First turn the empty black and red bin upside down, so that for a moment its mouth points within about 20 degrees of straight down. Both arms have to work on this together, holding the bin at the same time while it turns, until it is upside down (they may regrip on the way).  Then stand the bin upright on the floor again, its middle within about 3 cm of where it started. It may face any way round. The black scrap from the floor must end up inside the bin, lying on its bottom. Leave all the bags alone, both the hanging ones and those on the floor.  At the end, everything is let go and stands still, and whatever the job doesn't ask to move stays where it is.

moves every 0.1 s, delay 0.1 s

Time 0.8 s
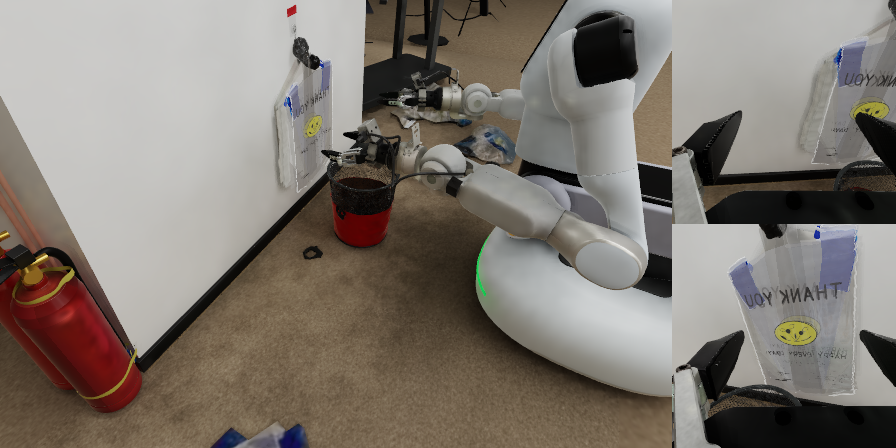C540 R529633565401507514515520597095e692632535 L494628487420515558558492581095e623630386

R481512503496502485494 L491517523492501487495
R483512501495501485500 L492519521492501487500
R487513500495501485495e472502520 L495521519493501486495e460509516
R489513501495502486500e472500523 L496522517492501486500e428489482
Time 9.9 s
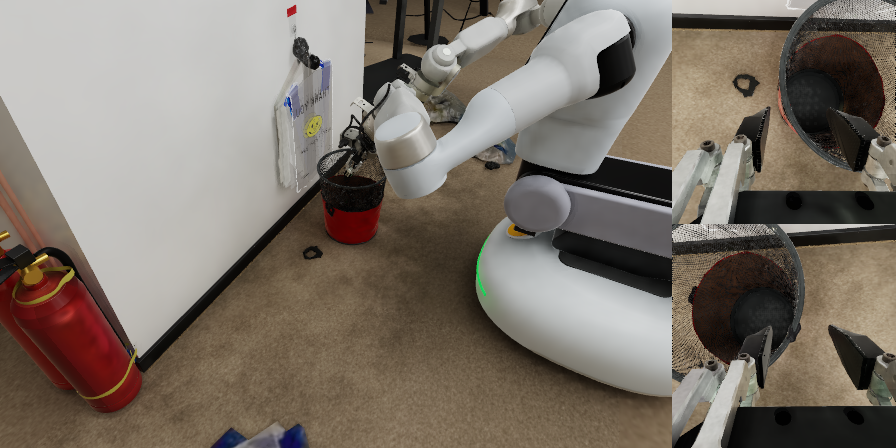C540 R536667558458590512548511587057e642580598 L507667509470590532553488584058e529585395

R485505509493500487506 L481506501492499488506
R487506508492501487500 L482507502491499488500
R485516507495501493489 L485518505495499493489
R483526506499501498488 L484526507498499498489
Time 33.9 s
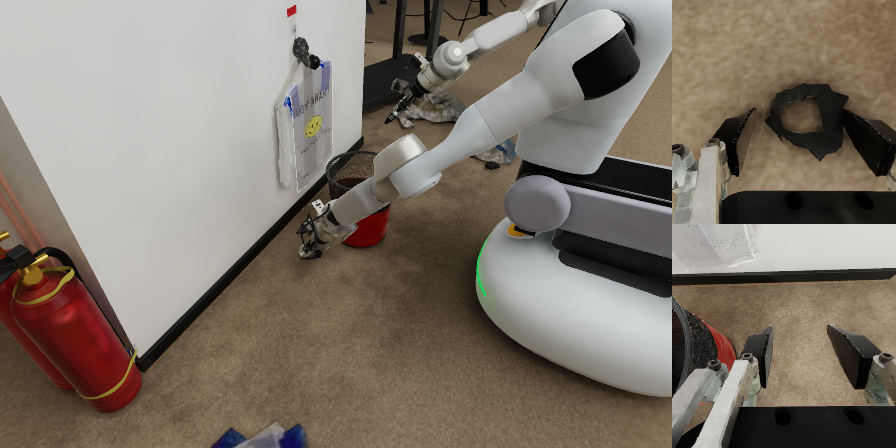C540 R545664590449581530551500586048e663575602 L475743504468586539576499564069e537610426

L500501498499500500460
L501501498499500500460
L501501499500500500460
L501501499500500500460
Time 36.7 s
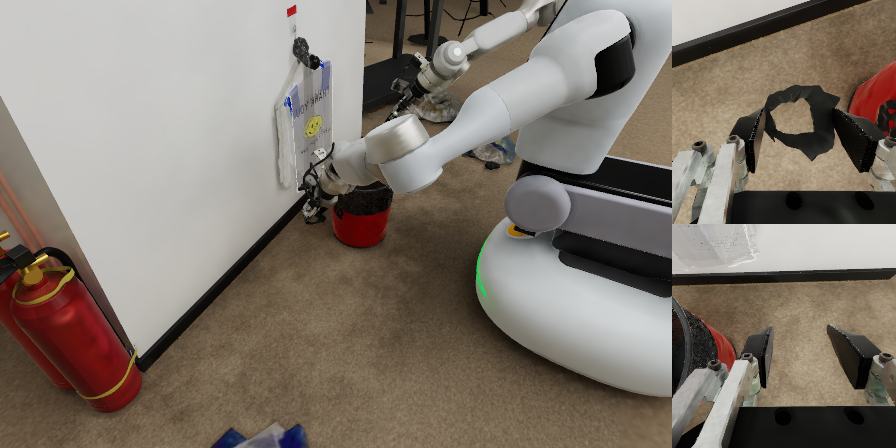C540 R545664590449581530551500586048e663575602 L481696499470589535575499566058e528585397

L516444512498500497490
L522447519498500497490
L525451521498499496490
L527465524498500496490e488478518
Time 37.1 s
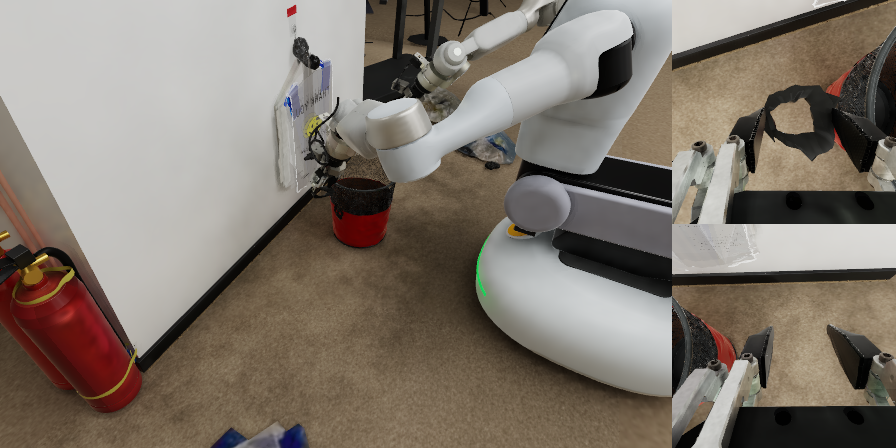C540 R545664590449581530551500586048e663575602 L489675503475592531574498568058e526578396

L525477525498500497490e486478524
L524485521496500498490
L514493512
L515500515499500498490
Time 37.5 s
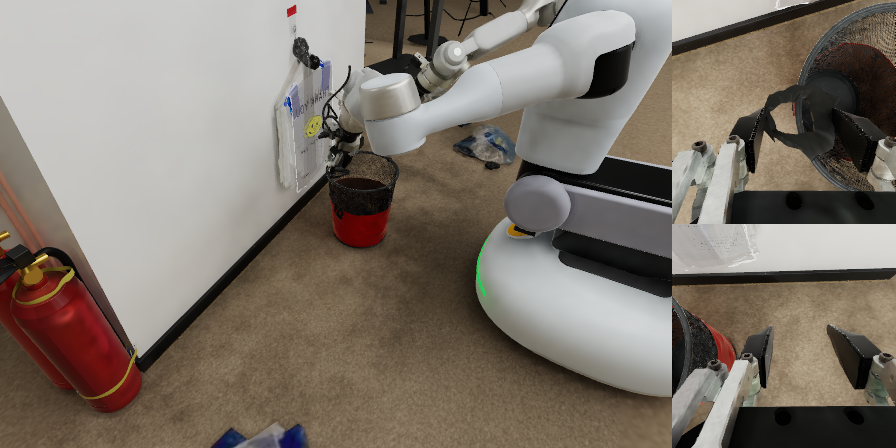C540 R545664590449581530551500586048e663575602 L499666512480594527573496568058e521572405

L520506518498499497490e493490526
L526507524498499497490e492489534
L511504511
L510510510498499499490
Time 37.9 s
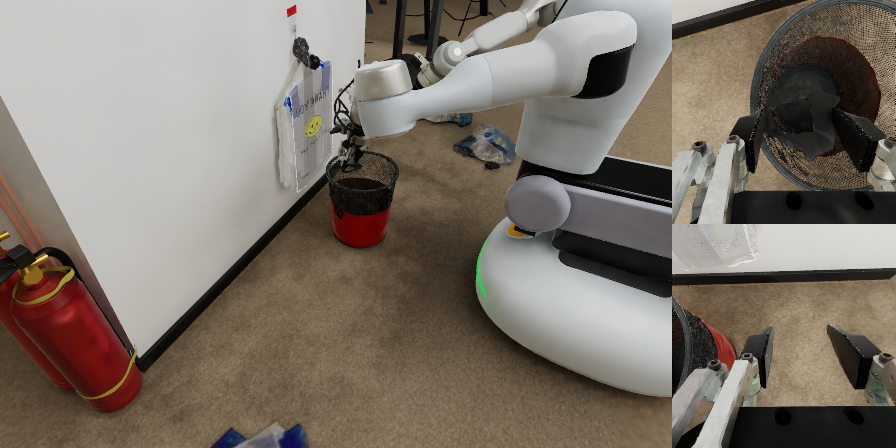C540 R545664590449581530551500586048e663575602 L509668520483595525572494569058e519570414

L514518515497499498490
L522523520497500497490e499504533
L512516509e499497520
L506518506
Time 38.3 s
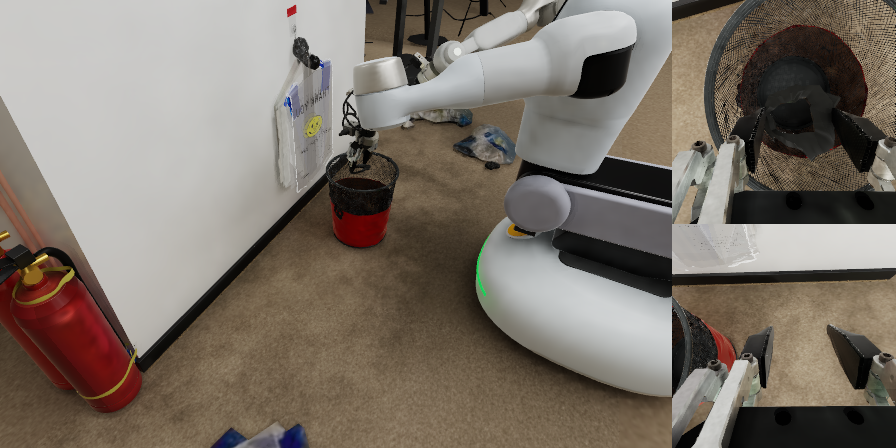C540 R545664590449581530551500586048e663575602 L516674527486596522572494569058e519572424

L507525511499499500490
L515533513498499498490
L508522505
L500524500
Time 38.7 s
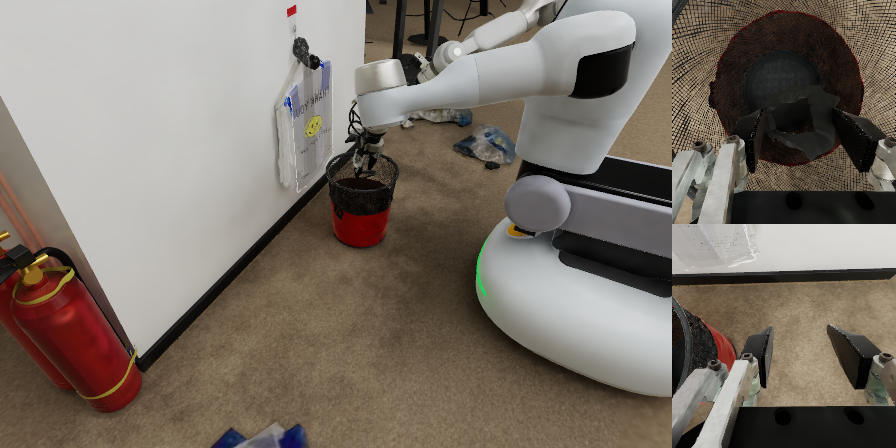C540 R545664590449581530551500586048e663575602 L521682532488597521571494570058e520575432

L497532500499499500490e503509512
L501541498498500498490e505513515
L498526497
L496526495497499499490
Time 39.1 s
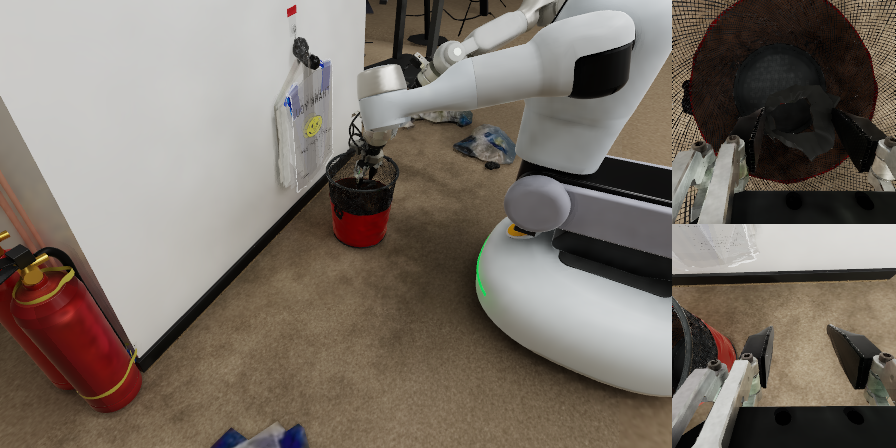C540 R545664590449581530551500586048e663575602 L521693533489597521571493570058e521580436

L497532498497500498490
L497540496496500498490
L495527494497499499490
L496526496498499499490
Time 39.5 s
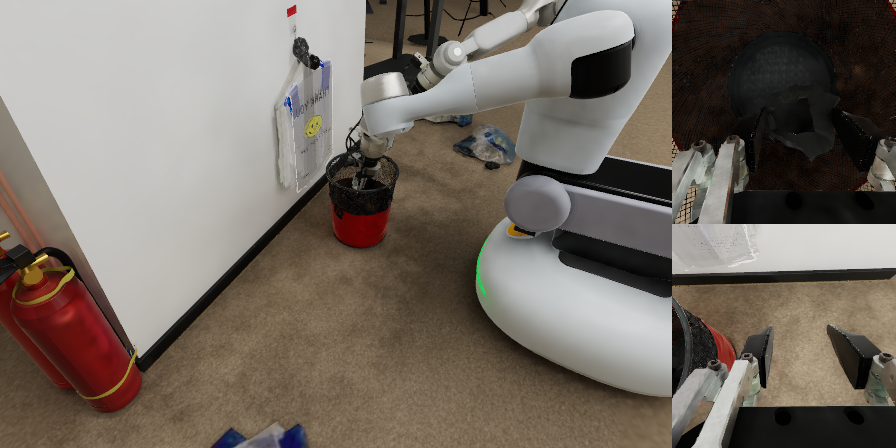C540 R545664590449581530551500586048e663575602 L521705532492598517571493570058e524585441

L496532498497500498490e508511517
L498540495496500498490e511515521
L494526494
L494525493498500500490
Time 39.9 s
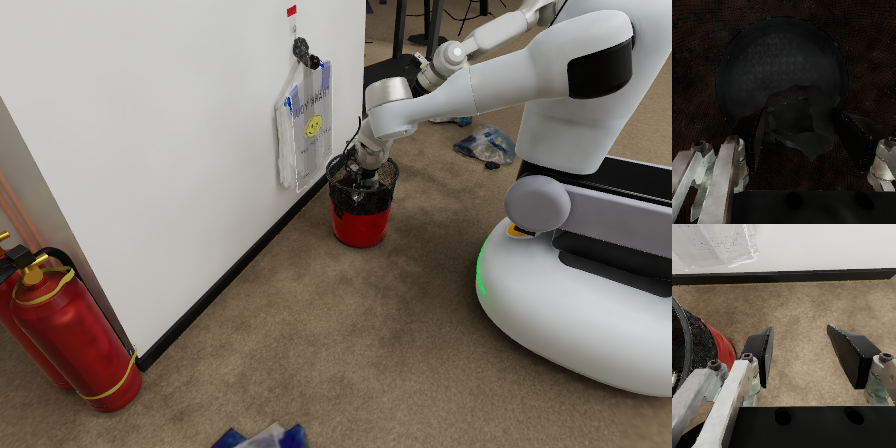C540 R545664590449581530551500586048e663575602 L521716533495599515571493570058e527590447

L495527497
L498529495
L497524495498499500490
L496519496
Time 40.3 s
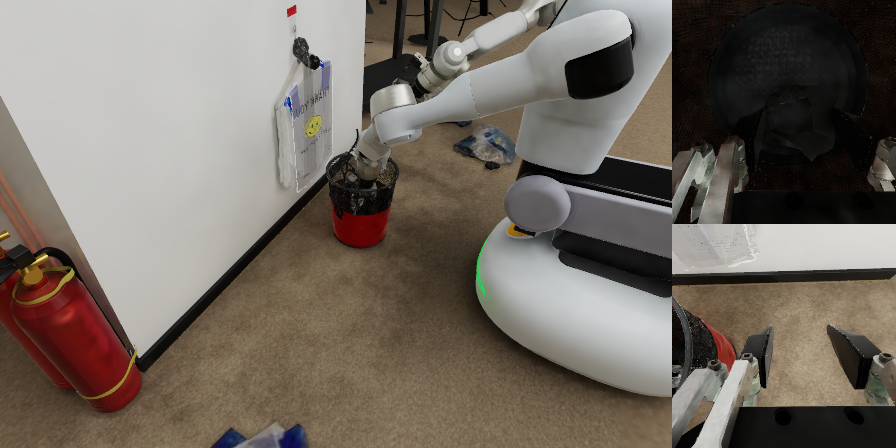C540 R545664590449581530551500586048e663575602 L521726532496599514571493570058e531595451

L496515497
L496513495
L498511496
L498510497
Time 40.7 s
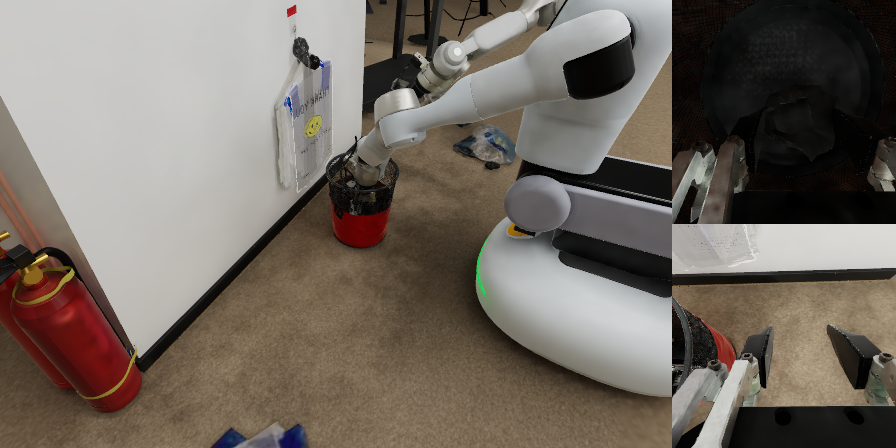C540 R545664590449581530551500586048e663575602 L520731532496599513570494571058e534598453

L498509497
L498509497
L498509497
L499507497
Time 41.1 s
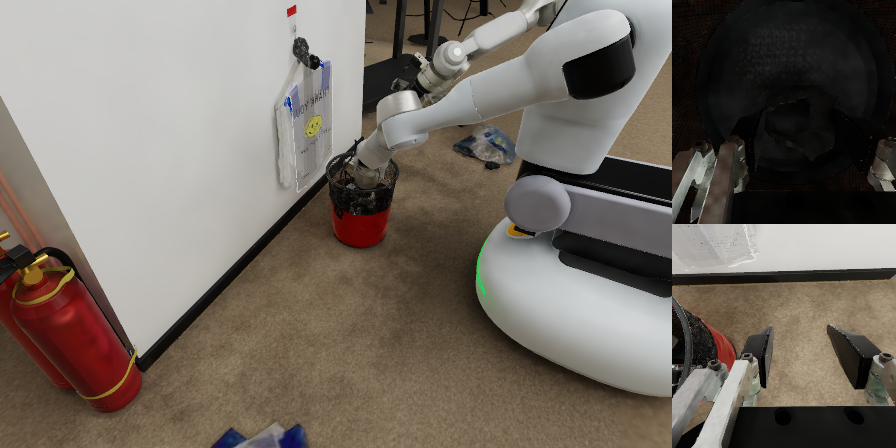C540 R545664590449581530551500586048e663575602 L520734532496599513570494571058e535599454

L498504496
L498502497
L499501497
L499501497
L499501498
L499501498
L499501498
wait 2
L499501499500500500514
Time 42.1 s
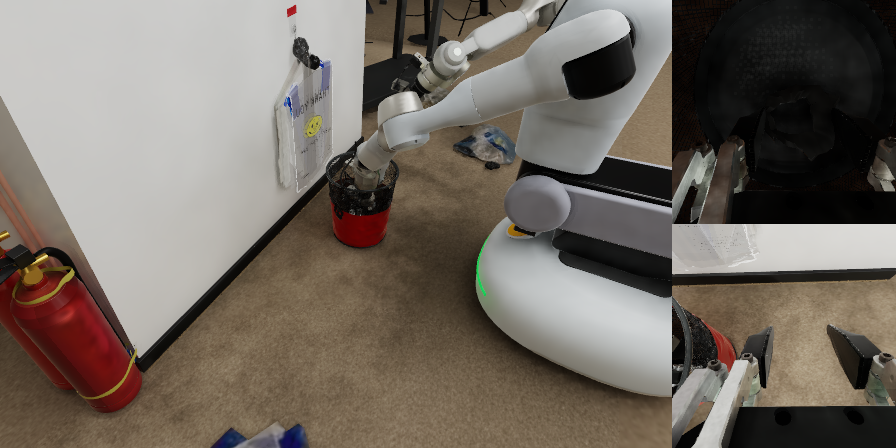C540 R545664590449581530551500586048e663575602 L520735532495599513571494571058e536600455

hold
L500500500500500500513
L500498500500500500505
L500487500
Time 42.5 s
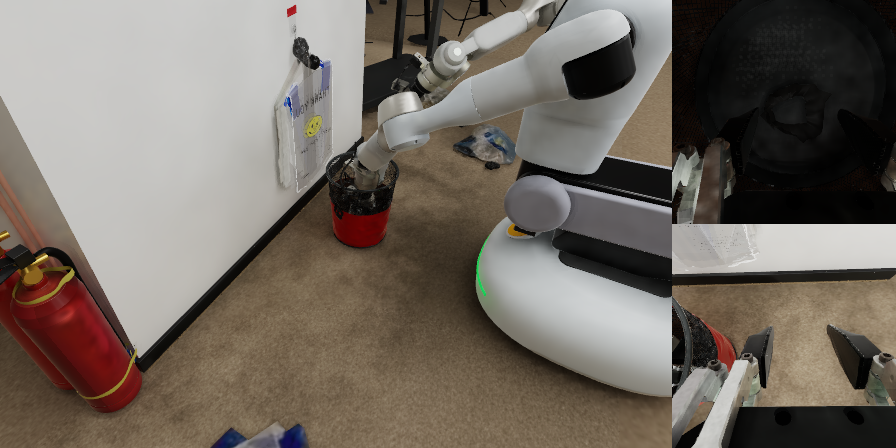C540 R545664590449581530551500586048e663575602 L520736531495599513571494571071e535599454

L501476501
L502457507
L504444508502501501500
L504438509505501502500
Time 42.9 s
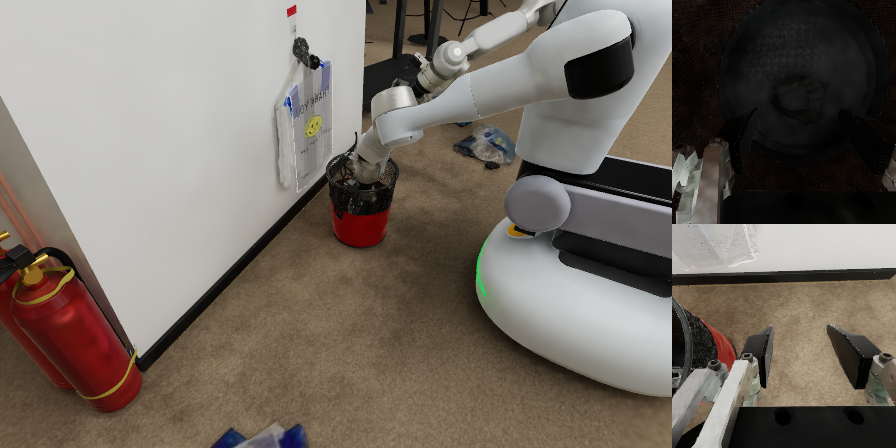C540 R545664590449581530551500586048e663575602 L519725529494599511570496571071e530594449

L506438509506501503500
L507439507506501504500
L508438509506501504500
L507438507505501502500
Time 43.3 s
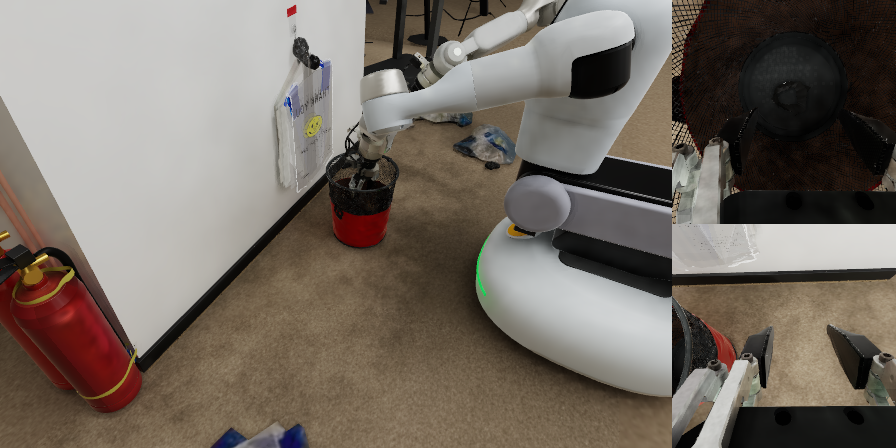C540 R545664590449581530551500586048e663575602 L519701530489598517570496571071e522581439

L506438507504501501500
L504438506
L504438506
L503450506
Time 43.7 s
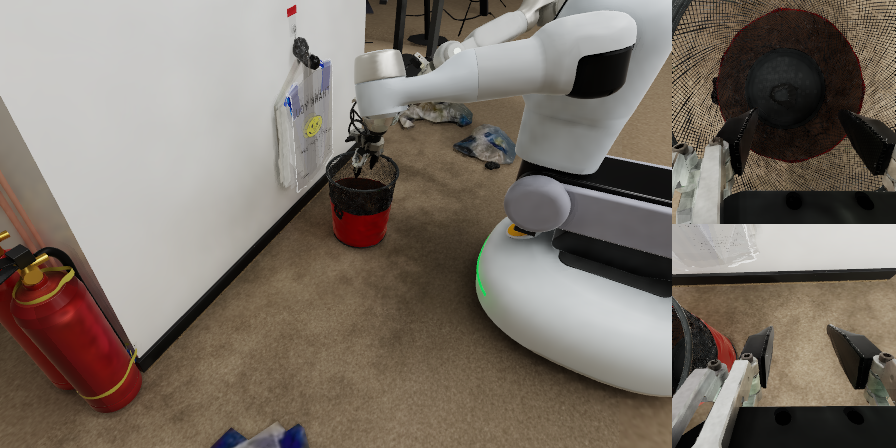C540 R545664590449581530551500586048e663575602 L520678531487597520570495571071e519570432

L502461506
L503480503
L500491503
L501498501
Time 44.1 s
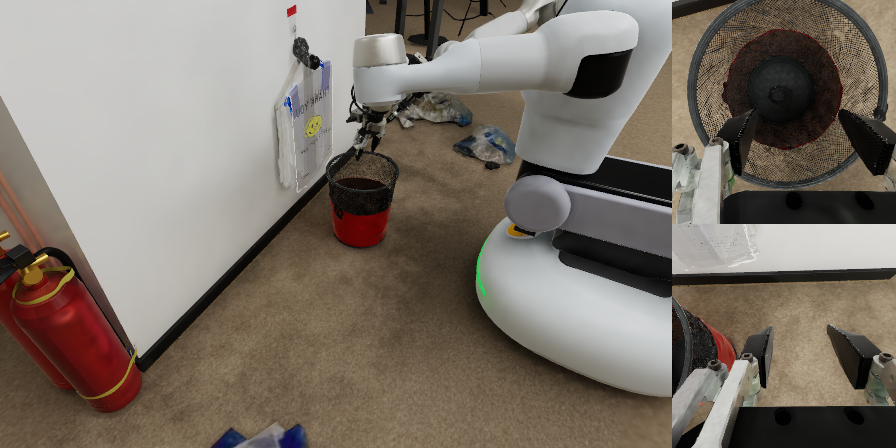C540 R545664590449581530551500586048e663575602 L521665532487597521571494571071e518564431

L501499501
L501498501
L501498501
L501499501
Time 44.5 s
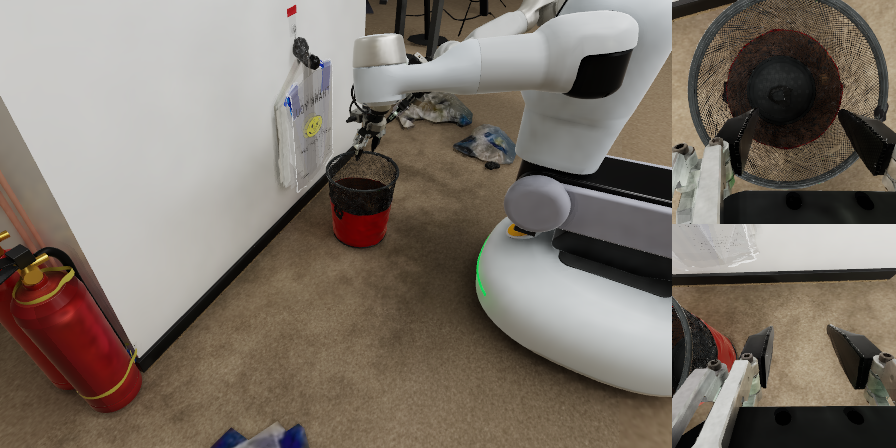C540 R545664590449581530551500586048e663575602 L521665532487597521571494570071e518564430

hold
hold
hold
hold
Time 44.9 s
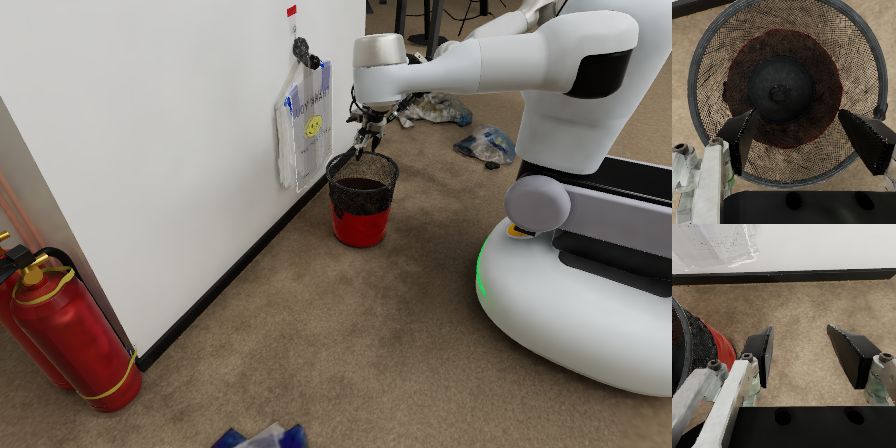C540 R545664590449581530551500586048e663575602 L521665532487597521571494570071e518564430

hold
hold
hold
hold
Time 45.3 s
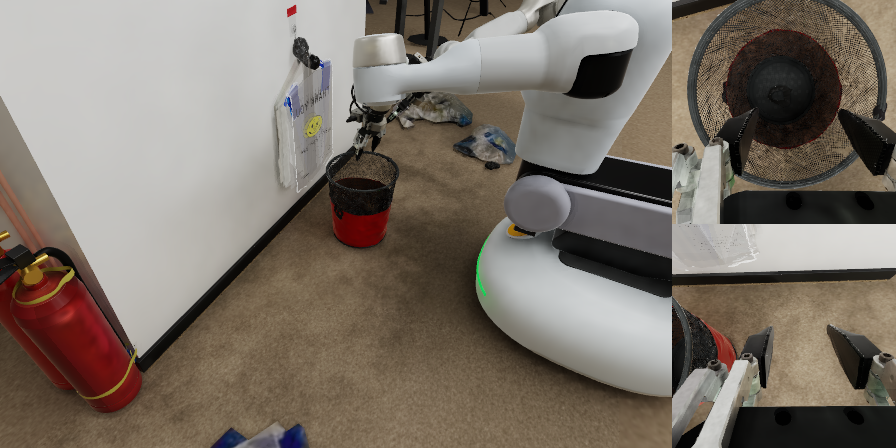C540 R545664590449581530551500586048e663575602 L521665532487597521571494570071e518564430

done
